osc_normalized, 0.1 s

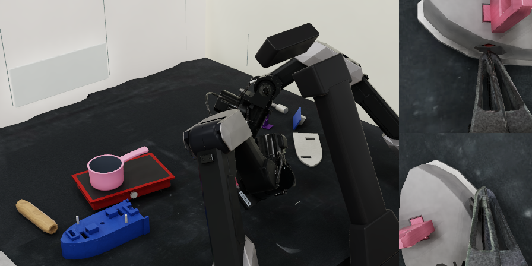R 367 -14 29, 0 58 -81, 88 -39 -28, 0. L 284 -5 22, 69 -24 -68, -9 -96 25, 0. Camera -491 881 843, 64 -60 -49, -68 -73 0

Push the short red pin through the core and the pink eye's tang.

[0.000, 0.000, 0.000, 0.000, 0.000, 0.000, 1.00, 0.013, -0.004, -0.002, -0.008, -0.007, 0.001, 1.00]
